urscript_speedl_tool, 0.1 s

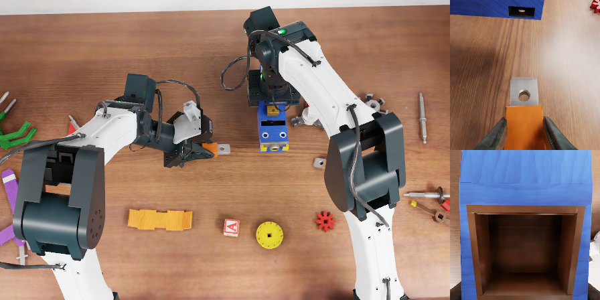R 92 822 428, 0 100 10, 100 0 2, 56. L -43 838 324, 81 59 -1, 7 -12 -99, 25. Camera 904, -1 93 36, 100 1 0

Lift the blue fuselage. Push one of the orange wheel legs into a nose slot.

speedl(in_tool([0.000, 0.000, 0.000, 0.00, 0.00, 0.00]), a=5) # right
rq_move(215) # right
speedl(in_tool([0.015, -0.003, 0.025, 0.00, 0.00, 0.00]), a=5) # left
rq_move(255) # left
